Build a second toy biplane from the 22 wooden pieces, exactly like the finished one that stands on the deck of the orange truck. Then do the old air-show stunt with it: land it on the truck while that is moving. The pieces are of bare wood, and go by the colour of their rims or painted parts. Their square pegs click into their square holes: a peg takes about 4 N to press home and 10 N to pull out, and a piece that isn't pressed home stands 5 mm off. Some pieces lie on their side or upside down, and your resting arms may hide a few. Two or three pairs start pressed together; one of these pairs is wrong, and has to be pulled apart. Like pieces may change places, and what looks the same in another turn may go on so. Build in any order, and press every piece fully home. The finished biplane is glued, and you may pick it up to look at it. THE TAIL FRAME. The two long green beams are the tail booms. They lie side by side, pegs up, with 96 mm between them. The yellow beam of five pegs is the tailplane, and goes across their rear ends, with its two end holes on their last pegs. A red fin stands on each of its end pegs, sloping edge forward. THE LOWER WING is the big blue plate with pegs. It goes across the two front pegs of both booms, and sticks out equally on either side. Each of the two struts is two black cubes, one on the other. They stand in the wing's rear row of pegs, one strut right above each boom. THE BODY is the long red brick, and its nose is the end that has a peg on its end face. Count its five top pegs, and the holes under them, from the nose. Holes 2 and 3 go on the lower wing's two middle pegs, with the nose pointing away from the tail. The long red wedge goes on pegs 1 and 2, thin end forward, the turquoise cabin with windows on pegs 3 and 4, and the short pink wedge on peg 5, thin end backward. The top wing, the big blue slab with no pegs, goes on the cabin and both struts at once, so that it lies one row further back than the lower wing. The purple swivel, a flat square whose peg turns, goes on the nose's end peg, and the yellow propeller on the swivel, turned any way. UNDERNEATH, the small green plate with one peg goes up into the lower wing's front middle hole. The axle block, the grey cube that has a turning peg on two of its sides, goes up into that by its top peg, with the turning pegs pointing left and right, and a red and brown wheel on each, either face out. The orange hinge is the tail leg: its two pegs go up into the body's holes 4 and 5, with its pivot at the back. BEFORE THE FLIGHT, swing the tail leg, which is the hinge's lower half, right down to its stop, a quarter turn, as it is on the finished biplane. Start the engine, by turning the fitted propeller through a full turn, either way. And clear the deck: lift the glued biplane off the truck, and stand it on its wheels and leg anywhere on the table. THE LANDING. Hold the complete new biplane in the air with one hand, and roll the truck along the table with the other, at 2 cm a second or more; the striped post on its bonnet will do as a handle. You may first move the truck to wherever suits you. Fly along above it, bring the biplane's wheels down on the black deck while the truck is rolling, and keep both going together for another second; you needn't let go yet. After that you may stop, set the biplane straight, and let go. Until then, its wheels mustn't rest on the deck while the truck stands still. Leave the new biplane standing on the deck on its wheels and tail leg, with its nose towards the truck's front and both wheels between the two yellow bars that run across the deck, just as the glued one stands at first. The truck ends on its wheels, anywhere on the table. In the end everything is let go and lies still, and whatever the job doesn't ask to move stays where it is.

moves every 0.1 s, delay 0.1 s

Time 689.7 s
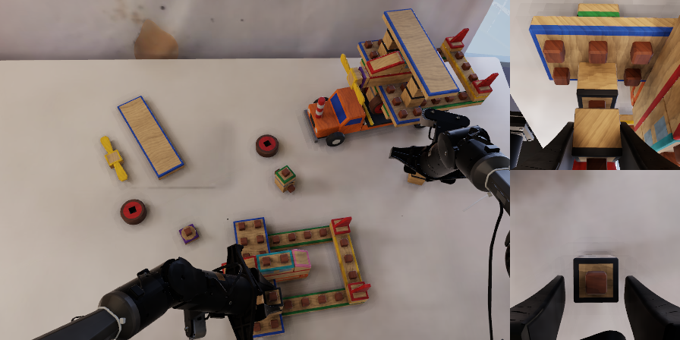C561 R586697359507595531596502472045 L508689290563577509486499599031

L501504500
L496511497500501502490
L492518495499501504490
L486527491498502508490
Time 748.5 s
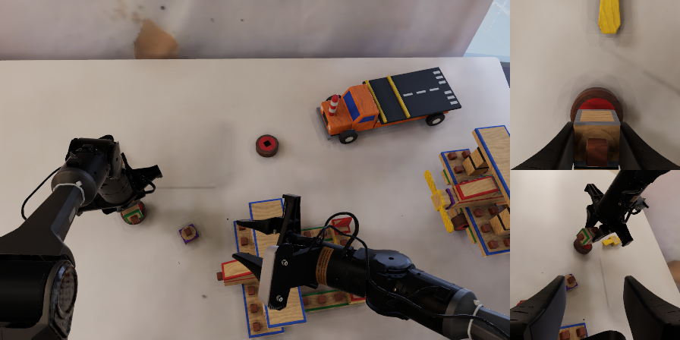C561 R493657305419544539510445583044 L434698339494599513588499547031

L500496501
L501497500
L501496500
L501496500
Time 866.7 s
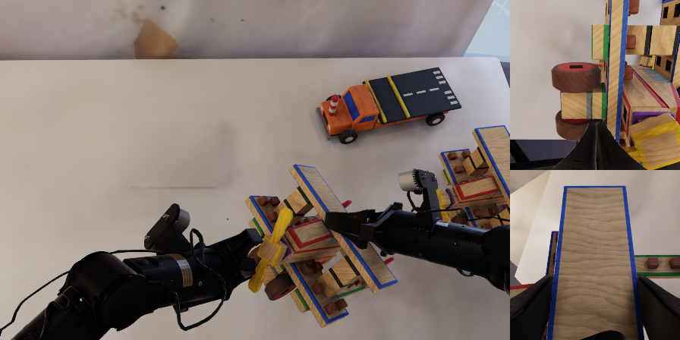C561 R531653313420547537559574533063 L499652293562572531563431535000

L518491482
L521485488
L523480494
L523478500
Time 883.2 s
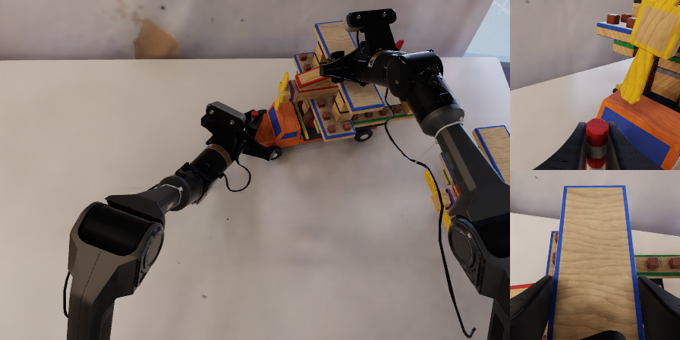C561 R542657397475569568596510526063 L499688387552524582584501447014

R487508495 L483502496
R487508495 L483502497
R488508496 L484502497
R488508496 L484501497
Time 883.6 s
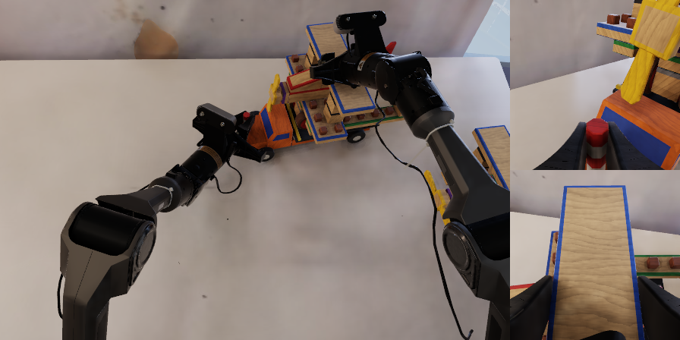C561 R537657395475569568596510526063 L495688386552524582584501446014

R487508496 L483501496
R487508496 L483502496
R487508496 L483502496
R490508496 L486501497
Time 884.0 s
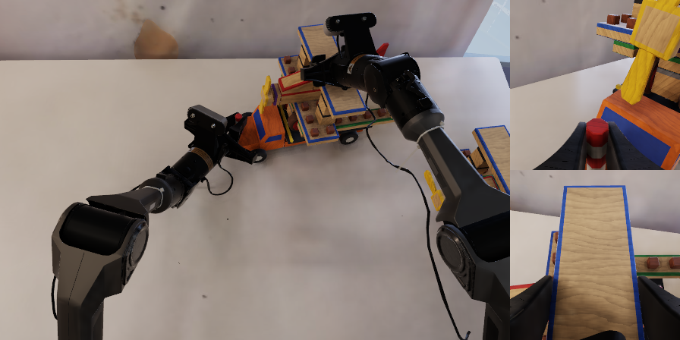C561 R533657394475569568596510526063 L491688386552524582584501446014

R493508497 L489502498
R496508498 L492501498
R499508499 L494501499
R500508499 L495501499
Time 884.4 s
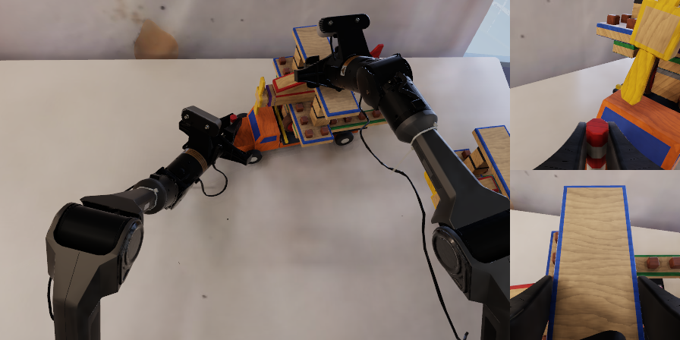C561 R531657394475569568596509526063 L489688385552524582584501446014

R500508499 L496501499
R500508499 L496501499
R500508499 L496501499
R501507499 L496501499
R501507499 L497501499
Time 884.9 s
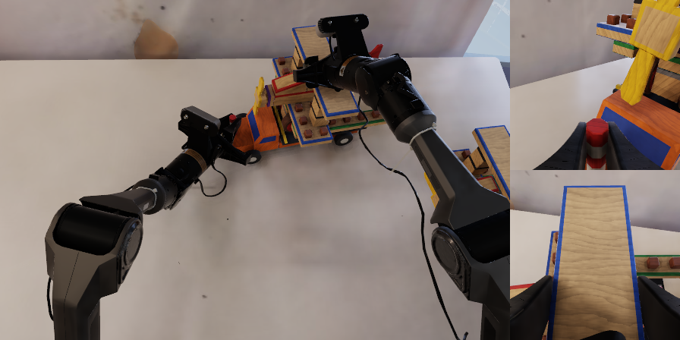C561 R530657394475569568596509526063 L488688385552524582584501446014

R502507499 L498501500
R502506500
R503506500
R503505500
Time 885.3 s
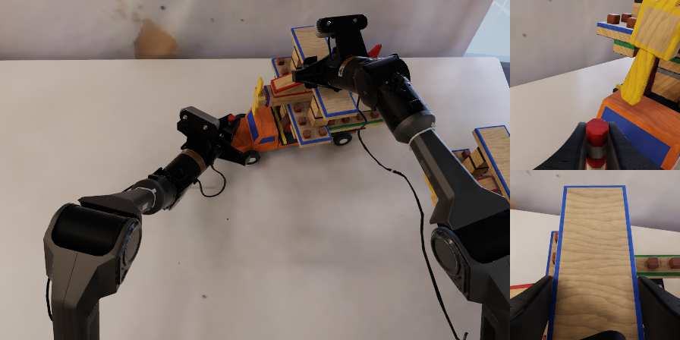C561 R530657394475569568596509526063 L488688385552524582585501447014

R503505500
R503505500
R502505500
R502504500
R502504500
R502504500
R502504500
R502504500
R502503500
R502503500
R502503500
R501503500
R501503500
R501502500499500500515 L500501500500500501514
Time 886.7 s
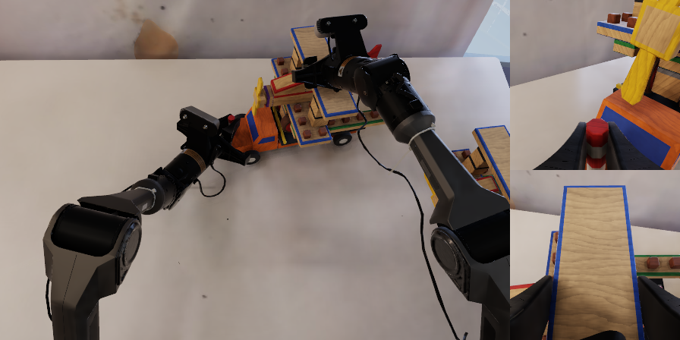C561 R530657394475569568596509526063 L488688385551525582585501447014

R501502500499500500515 L500501500500500501514
R501502500499500500512 L500501500500500500511
R497503498 L502497500
R495503497 L502496500
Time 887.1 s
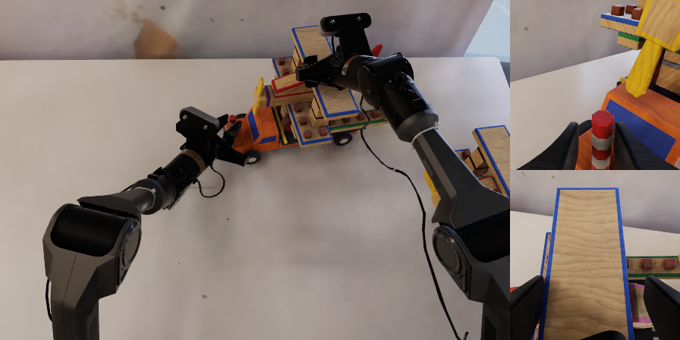C561 R532657394476569569596509525076 L487689385550527582585502447027

R495503497 L502496500
R495503497 L502496500
R495503498 L502497500
R496502498
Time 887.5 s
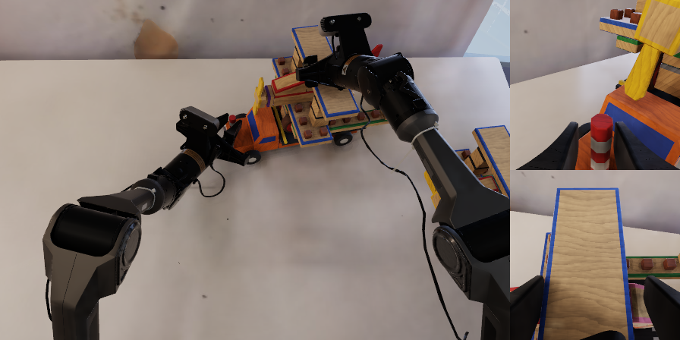C561 R532657394476569569596509525076 L487689385551526582585502447027

R499492488 L494496489
R503481479 L487493479
R507464471 L480483467
R509449467 L476474462
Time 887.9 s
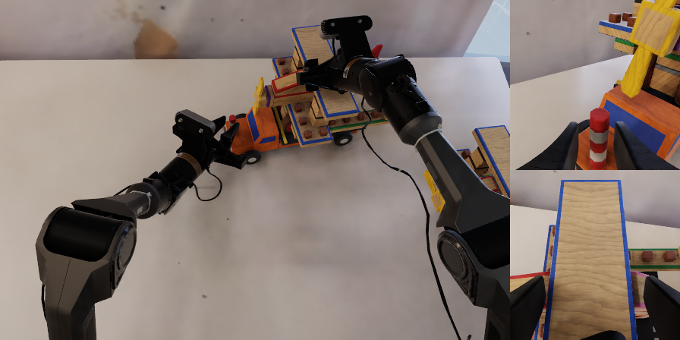C561 R532655390476570567596508526076 L485687381551525582585501447027

R507454472 L481475468
R505465479 L487480476
R502482489 L494491487
R501492495 L498498493
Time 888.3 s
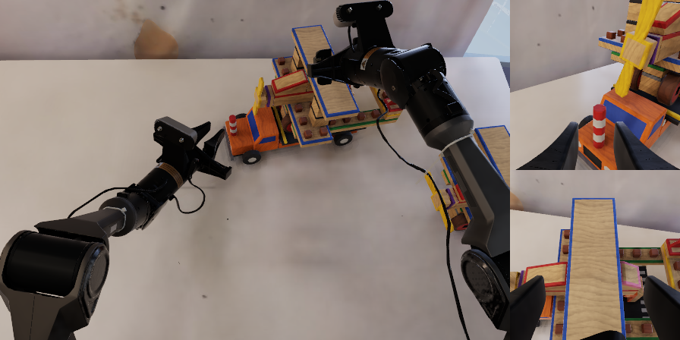C561 R535641382476569568596509526076 L479678372551524583585503447027

R500495498 L499502496
R499495499 L499503497
R499495499 L499503497
R499495499 L499503498
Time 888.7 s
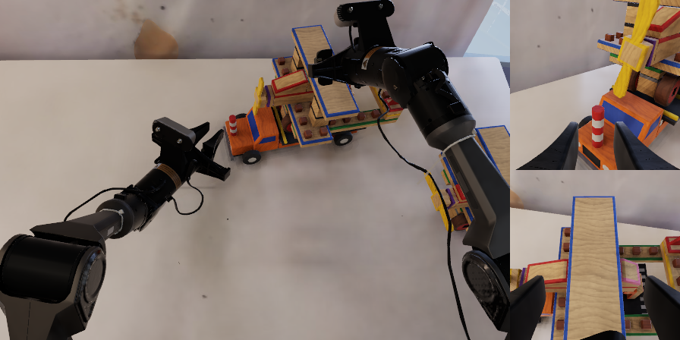C561 R535641382476570567596509526076 L479677371551524582585502447027

R499495499 L499503498
R500496499 L500502499
R500497500
hold
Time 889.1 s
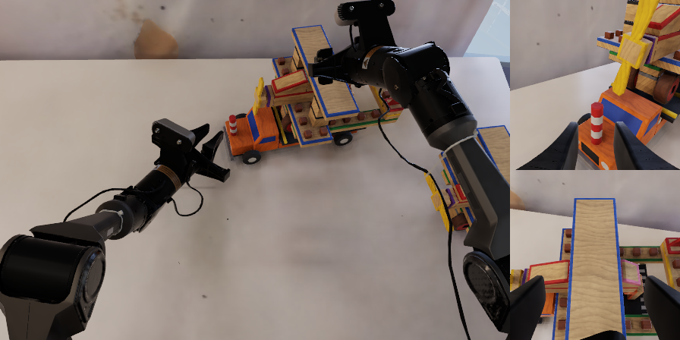C561 R535640381475569568596509526076 L479678370551524582585502447027

hold
hold
hold
hold
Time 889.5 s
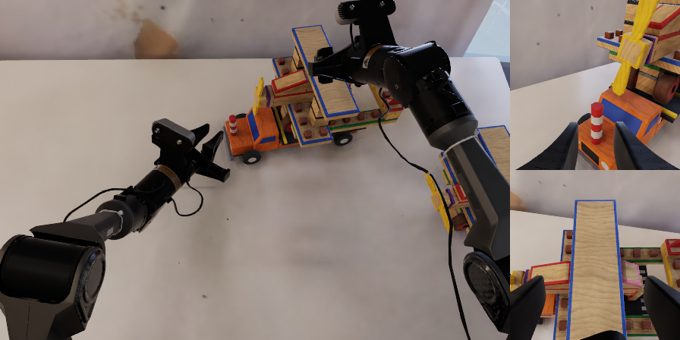C561 R535639381475569568596509526076 L479678370551525582585502447027

hold
hold
hold
hold
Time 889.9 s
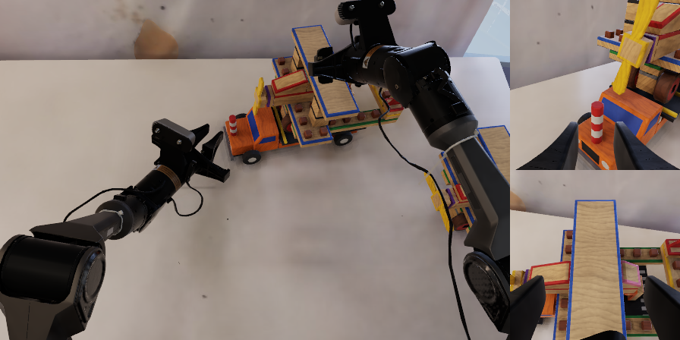C561 R535639381475569568596509526076 L479678370551525582585502447027

hold
hold
hold
hold
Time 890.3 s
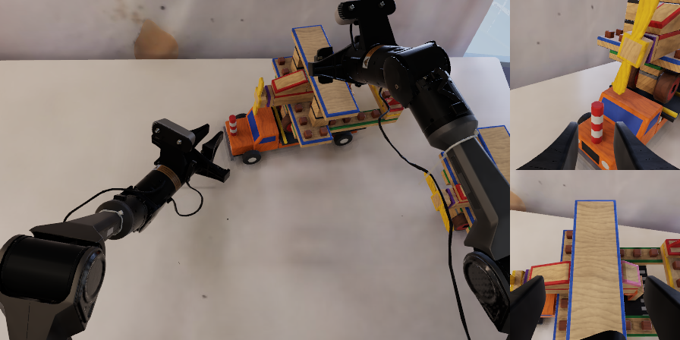C561 R535639381475569568596509526076 L479678370551525582585502447027

hold
hold
hold
hold
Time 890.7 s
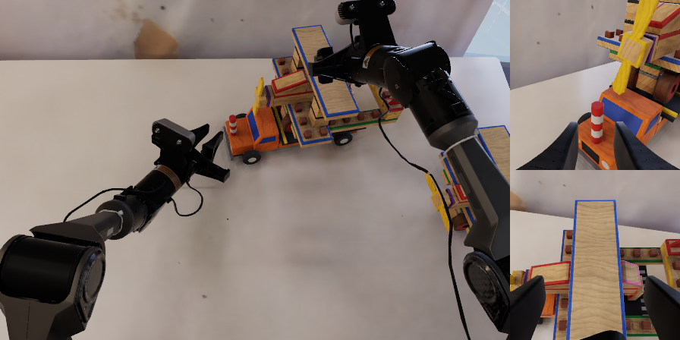C561 R535639381475569568596509526076 L479678370551525582585502447027

done
